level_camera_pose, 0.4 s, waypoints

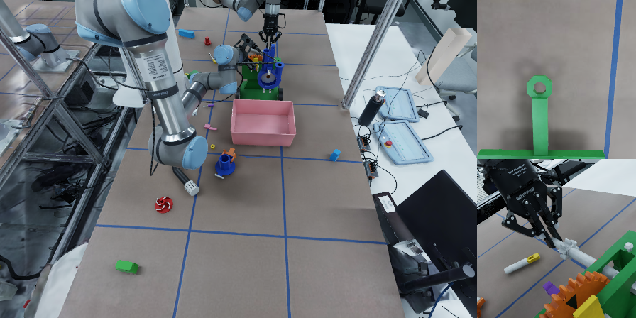R 53 738 1137, 38 55 74, 69 36 -62, 65. L 172 797 1344, -4 96 -27, 100 2 -6, 14. Camera 1012, 0 82 57, 100 0 0
R513684534538555574569536438065 L543699586496596473600502494014

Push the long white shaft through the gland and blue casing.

L542700578496596473600502494000
